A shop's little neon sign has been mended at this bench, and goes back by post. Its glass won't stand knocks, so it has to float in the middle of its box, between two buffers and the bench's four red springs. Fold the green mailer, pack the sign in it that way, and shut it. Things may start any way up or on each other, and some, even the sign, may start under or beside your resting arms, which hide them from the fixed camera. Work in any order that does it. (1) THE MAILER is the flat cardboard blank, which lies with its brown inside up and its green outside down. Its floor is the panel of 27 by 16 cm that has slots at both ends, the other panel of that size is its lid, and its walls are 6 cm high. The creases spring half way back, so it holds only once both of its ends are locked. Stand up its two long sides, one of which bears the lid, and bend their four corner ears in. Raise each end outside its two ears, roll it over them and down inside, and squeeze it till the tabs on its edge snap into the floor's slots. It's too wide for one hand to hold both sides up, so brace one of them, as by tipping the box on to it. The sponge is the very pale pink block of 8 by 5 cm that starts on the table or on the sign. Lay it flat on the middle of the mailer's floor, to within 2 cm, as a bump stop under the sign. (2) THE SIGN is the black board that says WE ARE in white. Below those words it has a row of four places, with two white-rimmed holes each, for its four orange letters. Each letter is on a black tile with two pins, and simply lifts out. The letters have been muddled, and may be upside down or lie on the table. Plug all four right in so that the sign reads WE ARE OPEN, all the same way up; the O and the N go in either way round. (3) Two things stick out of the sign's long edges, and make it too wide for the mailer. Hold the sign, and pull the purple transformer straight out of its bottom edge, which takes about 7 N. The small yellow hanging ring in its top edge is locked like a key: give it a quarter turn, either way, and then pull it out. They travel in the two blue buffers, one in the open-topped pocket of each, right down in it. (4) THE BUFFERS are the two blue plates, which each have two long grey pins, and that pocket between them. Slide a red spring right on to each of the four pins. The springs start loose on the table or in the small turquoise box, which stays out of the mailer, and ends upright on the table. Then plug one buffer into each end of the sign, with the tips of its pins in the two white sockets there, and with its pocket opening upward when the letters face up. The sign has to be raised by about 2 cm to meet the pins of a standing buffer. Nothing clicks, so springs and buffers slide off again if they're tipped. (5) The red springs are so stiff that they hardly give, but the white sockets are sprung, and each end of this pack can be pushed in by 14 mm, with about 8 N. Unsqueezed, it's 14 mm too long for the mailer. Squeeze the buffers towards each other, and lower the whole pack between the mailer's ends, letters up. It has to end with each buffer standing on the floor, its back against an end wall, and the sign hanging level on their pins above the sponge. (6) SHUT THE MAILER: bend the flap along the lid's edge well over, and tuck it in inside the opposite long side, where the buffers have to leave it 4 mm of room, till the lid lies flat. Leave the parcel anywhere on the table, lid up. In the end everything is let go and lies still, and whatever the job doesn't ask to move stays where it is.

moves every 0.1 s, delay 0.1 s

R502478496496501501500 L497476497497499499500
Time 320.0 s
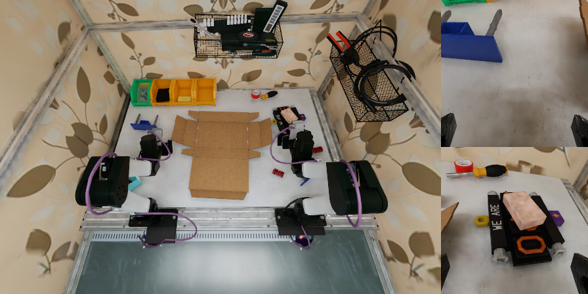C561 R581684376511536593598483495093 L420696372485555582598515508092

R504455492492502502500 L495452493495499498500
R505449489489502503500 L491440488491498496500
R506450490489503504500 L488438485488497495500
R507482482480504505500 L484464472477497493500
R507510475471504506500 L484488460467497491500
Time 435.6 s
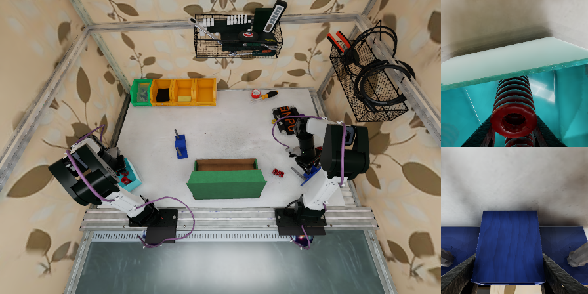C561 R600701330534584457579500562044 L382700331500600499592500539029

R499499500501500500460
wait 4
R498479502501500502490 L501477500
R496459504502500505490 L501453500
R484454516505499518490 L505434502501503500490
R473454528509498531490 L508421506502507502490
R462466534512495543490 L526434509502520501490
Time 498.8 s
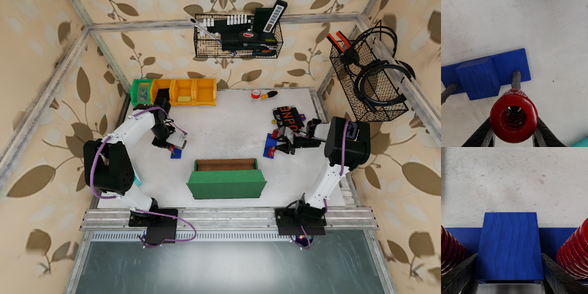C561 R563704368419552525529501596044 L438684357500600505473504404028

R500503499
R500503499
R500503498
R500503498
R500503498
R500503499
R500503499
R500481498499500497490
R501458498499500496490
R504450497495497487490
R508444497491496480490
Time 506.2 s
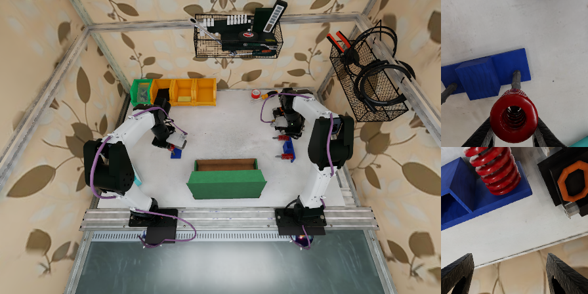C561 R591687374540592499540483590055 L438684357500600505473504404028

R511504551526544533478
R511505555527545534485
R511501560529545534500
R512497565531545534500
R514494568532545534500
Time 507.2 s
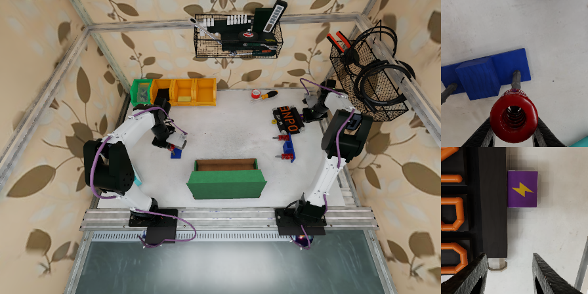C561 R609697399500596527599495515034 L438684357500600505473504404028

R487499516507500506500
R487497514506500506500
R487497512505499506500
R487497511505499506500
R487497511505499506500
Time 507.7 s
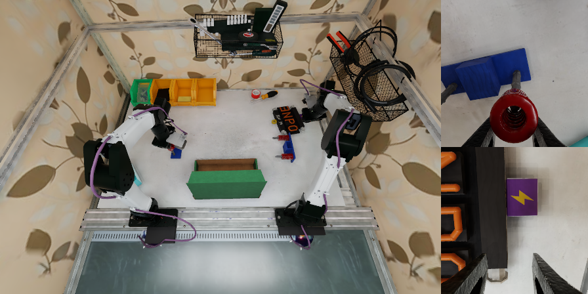C561 R608698400500595530599496514034 L438684357500600505473504404028

R487498511505499506500
R487497511504499506500
R487498510504499506500
R488497510504499506500
R488497510504499505500
R487497510504499505500
R487497510504499505500
R487497511504499505500
R488497510504499505500
R488497510504499505500
R488496510505499505500
R488497510504499505500
R488497510504499505500
R488496510504499505500
R488496510504499505500
R488496511504499505500
R488496511505499505500
R488496511505499505500
R488496510504499505500
R488496510504499505500
R487496510504499505500
R488496510504499505500
R488496510504499505500
R488496510504499505500
R488496510504499505500
R487496510504499505500
R489496510504499505500
R491496509504499504500
R495497508504499503500
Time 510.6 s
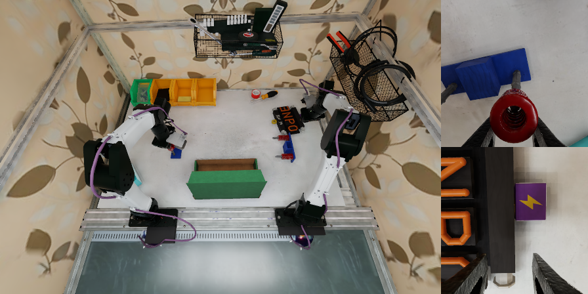C561 R606698401497595530599499514034 L438684357500600505473504404028

R496497508503499502500
R497497507503499502500
R497497506503499502500
R497496506503499502500
R497496506503499501500
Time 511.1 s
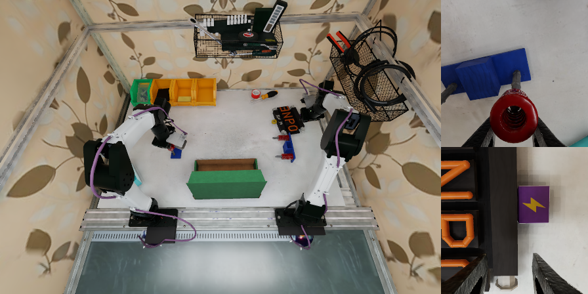C561 R606699401496595531599500514034 L438684357500600505473504404028

R498496506503500501500
R498496506503500501500
R498496506
R498496506
R497496506
R498496506
R498496506
R498496506
R498496506
R498496506
R498497505
R498497505
R498497504
R498498502
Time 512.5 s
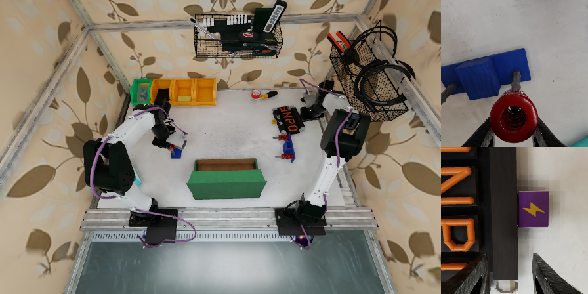C561 R606698402495594533599500514034 L438684357500600505473504404028

R498498502
R498498502
R498498502
R498498501
R499498501
R499498501
R499498501
R499498501
R499498501
R499498501
R499498501
R499498501
R499498501
R497505503500499500500
R495510504
R494513504501498500500
R496517503
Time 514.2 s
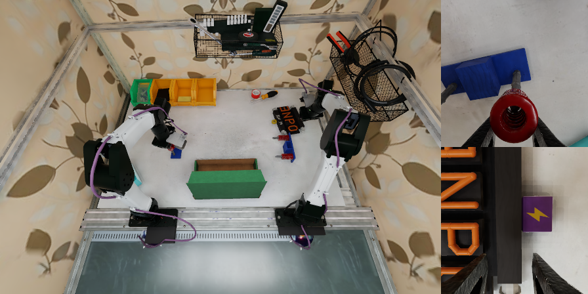C561 R604698403495594534599500515034 L438684357500600505473504404028

R498519500
R500520497
R500521496
R500520495
R500519496
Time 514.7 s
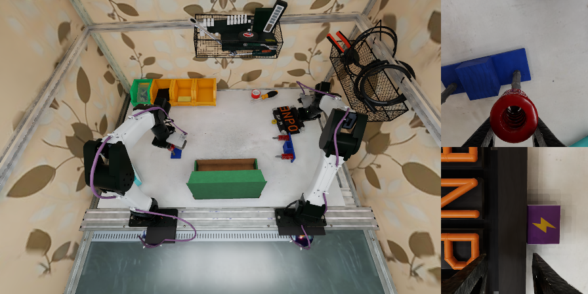C561 R604701405495593536599500516034 L438684357500600505473504404028

R500517495
R500515495
R500513495
R500511495
R500511495497500500500
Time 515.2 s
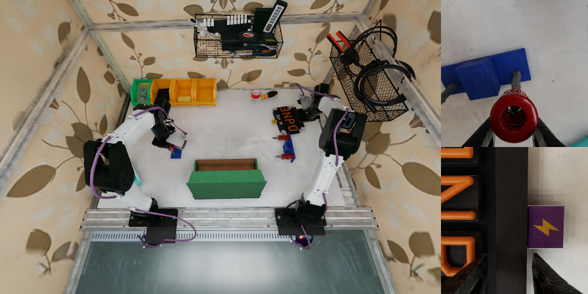C561 R604703405495593536599500516034 L438684357500600505473504404028

R500511494497500500500
R500511494497500500500
R500510494497500500500
R500510494497500500500
R500510494497500500500
R500510494497500500500
R500510494497500500500
R500510495
R500508495
R501504497
R501501498
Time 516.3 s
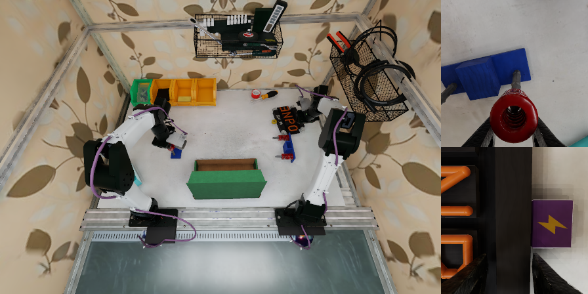C561 R603706404494594534599500516034 L438684357500600505473504404028

hold
hold
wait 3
R501500499500500500467
R501500500500500500467
R501499500500500500477
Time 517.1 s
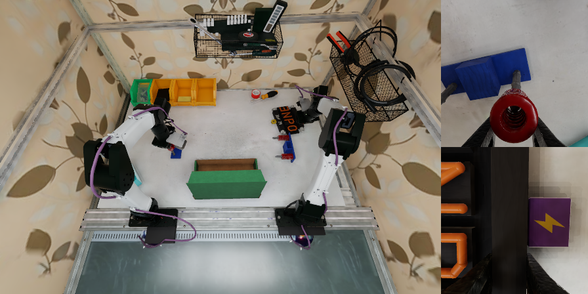C561 R603706404494594534599500516024 L438684357500600505473504404028

R501499500500500500477
R501499500500500500477
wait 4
L499500500499497495490
L497500500498495489490
L496501501497493484490
L496501500496492481490
L497499500496493481490
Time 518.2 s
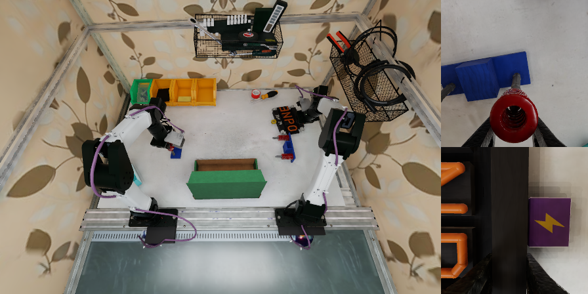C561 R603706404494594534599500516024 L437684358509600503479504402028

L498498500497493481490
L499496501497494480490
L499495501498494480490
L501493501498494479490
L503489501499494478490
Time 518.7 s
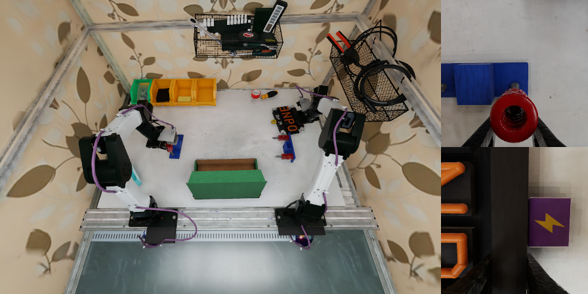C561 R603706404494594534599500516024 L434687358529596499492501400028

L505491501500495480490
L507494501501496483490
L508500501502498487490
L509506501502500491490
L507510503503500493490
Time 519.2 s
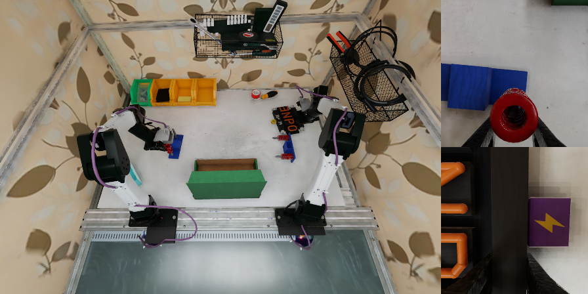C561 R603706404494594534599500516024 L433690357543590497499497400028

L506512506504500494490
L505511506505500495490
L505508508506500495490
L505505508506500495490
L504499509506500495490
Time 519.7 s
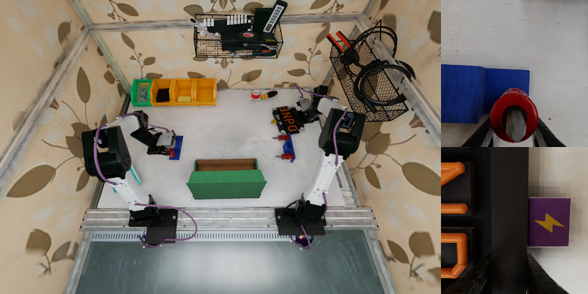C561 R603706404494594534599500516024 L433698356544589495499495400028

L504498508506500496490
L504497508506500496490
L504498507505500496490
L504499507505500496490
L504502506504500496490
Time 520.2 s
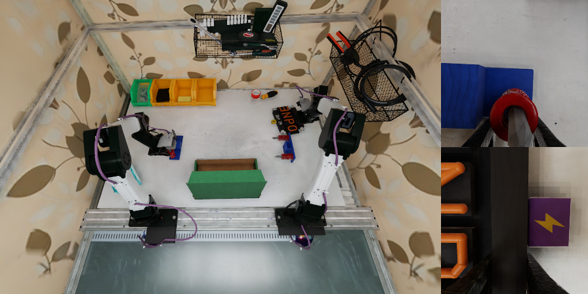C561 R603706404494594534599500516024 L434701356545589496499497400028

L504501505504501496490
L504501505504501497490
L503501505504501497490
L503501505503501497490
L503501505503501497490
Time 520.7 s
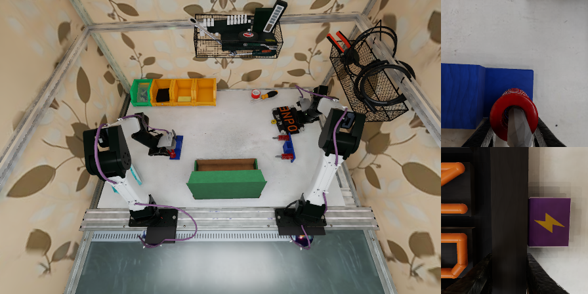C561 R603706404494594534599500516024 L434701357546589497499497400028

L503501505503501498490
L503501505503501498490
L503501505503501498490
L503501505503501498490
L503501505503501498490
L503501505503501498490
L503501505503501498490
L503501505503501498490
L503501505503501498516
L502501504503501499516
L501501504502501499516
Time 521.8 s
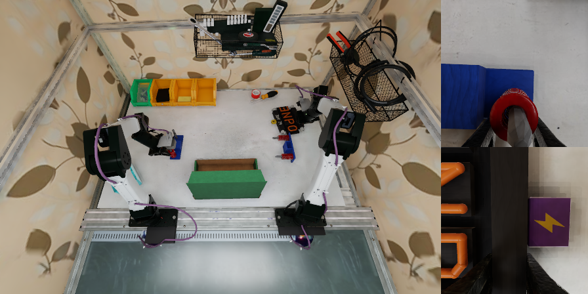C561 R603706404494594534599500516024 L434701357548588498499498400035

L502496502
L502492503
L502490503
L501490503
L501471502
L501452502
L499434501502499500500
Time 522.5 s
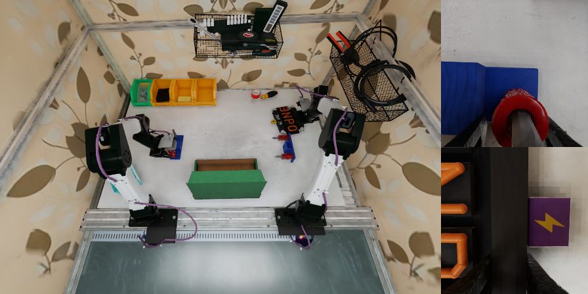C561 R603706404494594534599500516024 L434703357548588497498498400044

L497420500503497501500
L479433482497486509500
L461453462490475516500
L445473446483465523500
L438484439479459526500
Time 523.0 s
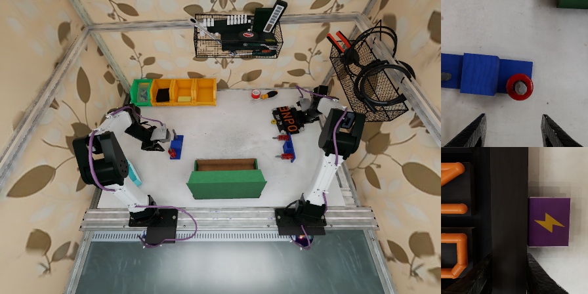C561 R603706404494594534599500516024 L428686356541591502509499400044

L437488438479457528500
L436488440480456529500
L435487439481456530500
L435486439482456531500
L435486438482456531500
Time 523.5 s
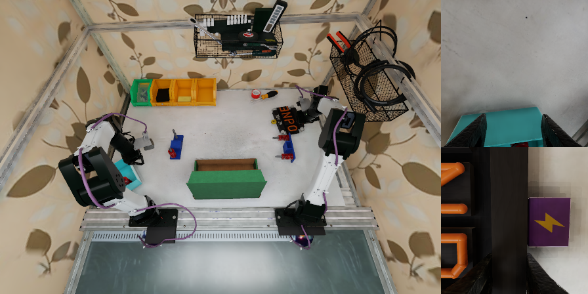C561 R603706404494594534599500516024 L406685338512599494557488419044

L435486438483456532500
L453498455487468525500
L470510471492481517500
L486511487496491511500
L489507496500495508500
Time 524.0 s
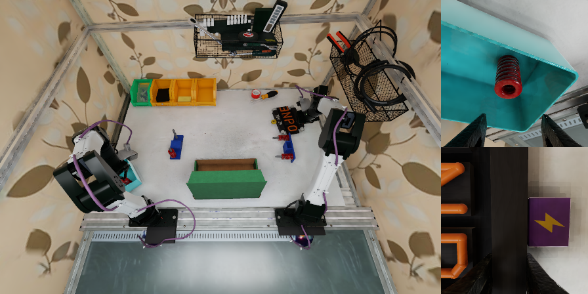C561 R603706404494594534599500516024 L389687321493597477586495449044

L490499501501497507500
L492495501501497506500
L493493499501497505500
L495493498500498505500
L495492497500498504500
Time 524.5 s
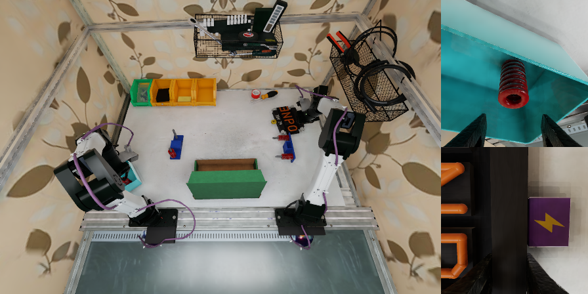C561 R603706404494594534599500516024 L388690322490597478587497450044

L496492497500498504500
L496492496499498504500
L496492496499498504500
L496492496499498504500
L496492496500498504500
L497492497500498504500
L497492497500498503500
L497492497500498503500
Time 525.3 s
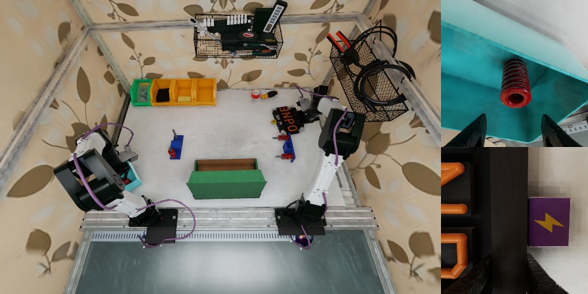C561 R603706404494594534599500516024 L387690322489597478587498450044

L498492497500498503500
L499502498500500503500
L500509498500501503500
L501514498500502503500
L499511500500502503500
L497508503501501504500
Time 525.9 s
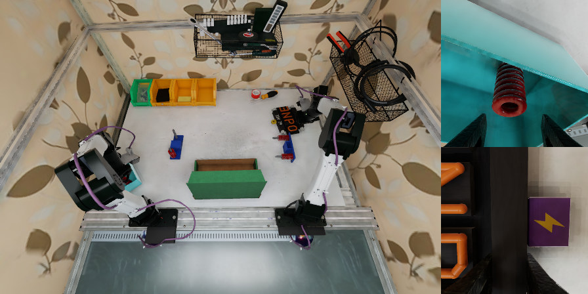C561 R603706404494594534599500516024 L388694320490597476587497451044

L496506504501501504500
L496506502501501503500
L496503501501501503500
L496503501501500503500
L497503501501500503500
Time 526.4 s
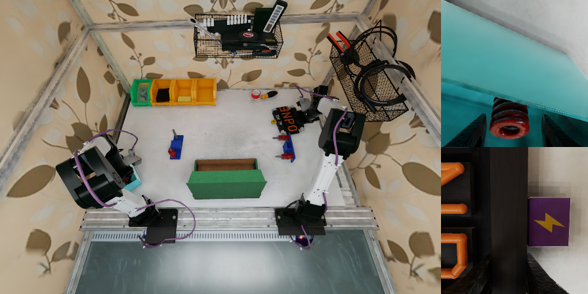C561 R603706404494594534599500516024 L388698321488597477587498450044

L497504501
L497504501
L497501501
L497498501
L497496501
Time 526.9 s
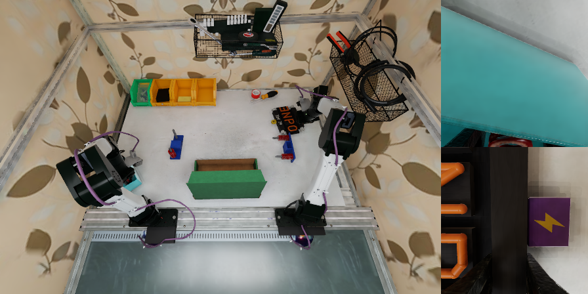C561 R603706404494594534599500516024 L388701321488597477587499450044

L497495500
L498495500
L498495500
L498495500
L498495500
L498495499
L498496500
L498496500
L499496500
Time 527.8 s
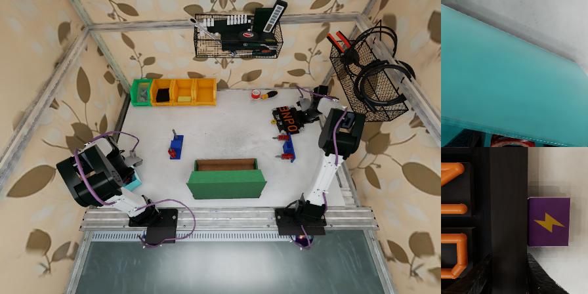C561 R603706404494594534599500516024 L387701321487597477587500450044

L499496500
L499496500
L499496500
L499496500
L499496500
L500496500
L500496501
L500497501
hold
